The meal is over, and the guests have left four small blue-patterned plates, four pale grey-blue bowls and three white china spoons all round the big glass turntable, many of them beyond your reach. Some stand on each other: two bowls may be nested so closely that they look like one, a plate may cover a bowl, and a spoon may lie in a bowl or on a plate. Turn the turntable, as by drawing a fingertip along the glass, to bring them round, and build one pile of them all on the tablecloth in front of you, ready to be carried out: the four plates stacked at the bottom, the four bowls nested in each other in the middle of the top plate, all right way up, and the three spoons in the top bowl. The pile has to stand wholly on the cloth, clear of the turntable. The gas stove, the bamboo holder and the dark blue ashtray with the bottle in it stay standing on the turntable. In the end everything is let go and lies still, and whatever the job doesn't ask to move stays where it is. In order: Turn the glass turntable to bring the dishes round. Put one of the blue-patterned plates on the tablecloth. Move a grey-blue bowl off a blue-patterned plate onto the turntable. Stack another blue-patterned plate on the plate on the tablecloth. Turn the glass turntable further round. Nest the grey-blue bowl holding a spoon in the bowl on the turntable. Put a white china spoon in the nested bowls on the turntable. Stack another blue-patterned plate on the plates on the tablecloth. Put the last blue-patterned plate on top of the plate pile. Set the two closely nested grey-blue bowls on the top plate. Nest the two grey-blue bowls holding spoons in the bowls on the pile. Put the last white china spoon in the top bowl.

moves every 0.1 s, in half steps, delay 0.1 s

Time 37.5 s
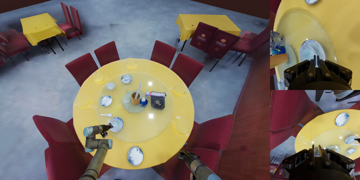C556 R583707261501588547400499504019 L438788320543584533433554449007

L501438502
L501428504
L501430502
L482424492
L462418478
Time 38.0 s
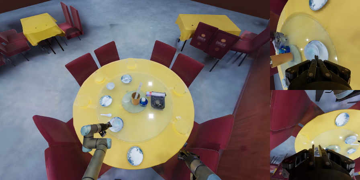C556 R583707261501588547400499504019 L438773319543584533433554449000

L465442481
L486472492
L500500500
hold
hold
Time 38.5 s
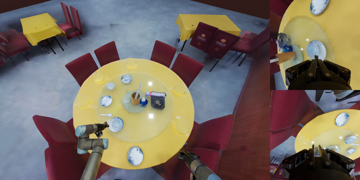C556 R583707261501588547400499504019 L433767317543584533433554449000

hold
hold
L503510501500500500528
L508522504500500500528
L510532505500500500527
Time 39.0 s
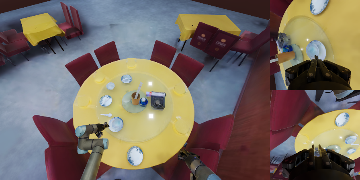C556 R583707261501588547400499504019 L434768317543584533433555450013

L512532504500500500514
L510530503
L512530504
L508524504
L510524503
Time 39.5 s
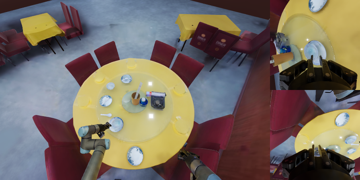C556 R583707261501588547400499504019 L436774318543584533433555450028

L508524504
L510528505
L510526503
L510524503
L507522502
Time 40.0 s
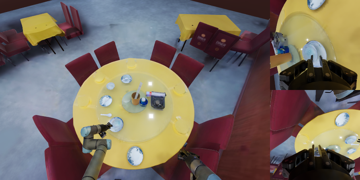C556 R583707261501588547400499504019 L438780318543584533433555450028

L508520504
L507518502
L507516502
L505512502
L506510504
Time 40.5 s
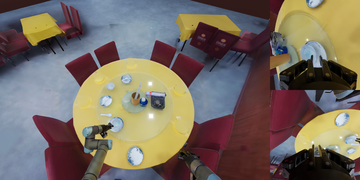C556 R583707261501588547400499504019 L439784319543584533433555450028

L506510504
L506510504
L506508504
L505508502
L503506503
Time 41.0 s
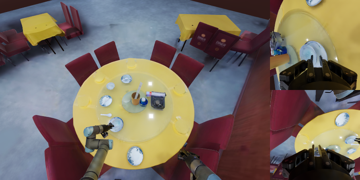C556 R583707261501588547400499504019 L440786320543584533433555450028

L503506503
L503504503
L503504503
L503504503
L503504503
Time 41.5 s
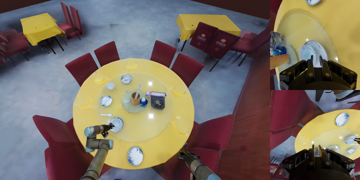C556 R583707261501588547400499504019 L441787320543584533433555450028

L503504503
L503504503
L503504503
L503504503
L503504503
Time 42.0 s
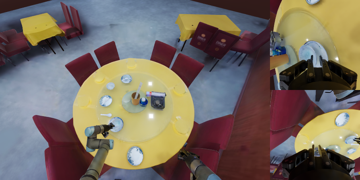C556 R583707261501588547400499504019 L441788320543584533433555450028

L503504503
L503502503
hold
hold
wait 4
L500500500498500501472
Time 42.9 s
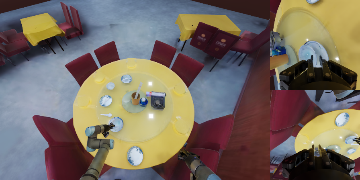C556 R583707261501588547400499504019 L442789321543584533433554450028

L500500500498500501472
L500500500500500500473
L500498500500500500489
L499500498500500500494
L499502498498500501494
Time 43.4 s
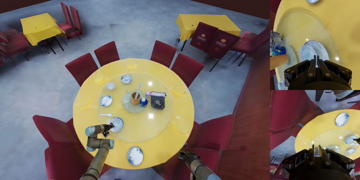C556 R583707261501588547400499504019 L442789321543584533433554450006

L499502498500500500494
hold
hold
hold
hold
